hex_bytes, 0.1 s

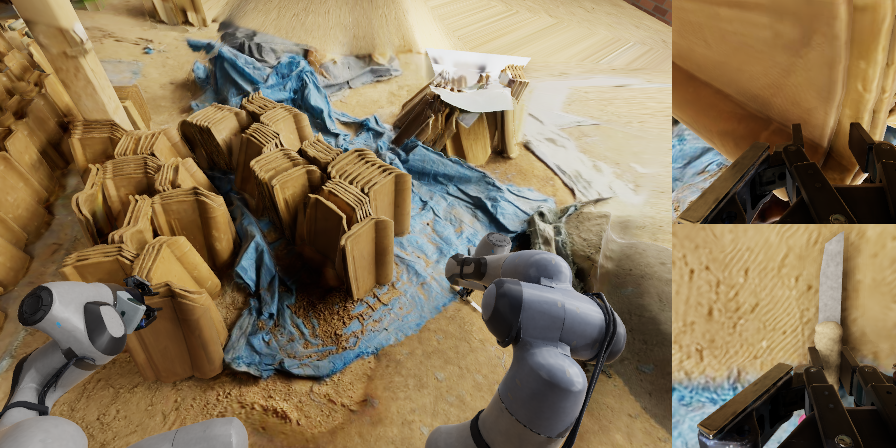R 480 1097 590, 1 100 -1, -80 0 -60, 19. L -507 807 420, 5 88 47, -32 -44 84, 41. Camera 1113, -1 75 66, 100 1 0

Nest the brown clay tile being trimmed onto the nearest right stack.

800800800800800800FFF80A7F38367BB7FF80E8BA
